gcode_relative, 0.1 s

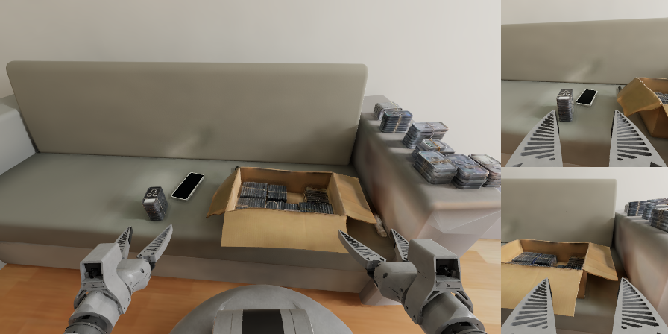R 337 -269 179, 92 -2 -38, -2 -100 2, 119. L 377 301 152, 96 4 -28, 4 -100 -1, 99. Base. Camera 43 24 629, 79 0 -61, -1 -100 -1

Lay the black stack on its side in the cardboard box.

T1 G91 G1 X0.0 Y0.0 Z0.0 A0.0 B0.0 C0.0 S118.5
T2 G91 G1 X12.6 Y10.2 Z-10.7 A0.1 B-1.9 C0.2 S100.3
